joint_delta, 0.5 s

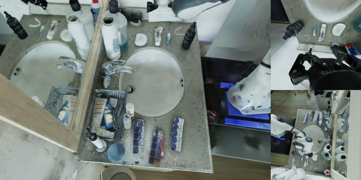R joints -14 0 -8 -126 -37 126 85, 468 -295 191, -10 -46 -88, 99 4 -13, 88. Camera 518 457 788, 5 -46 -89, -99 -12 0

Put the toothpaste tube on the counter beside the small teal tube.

R499510500511528498478499
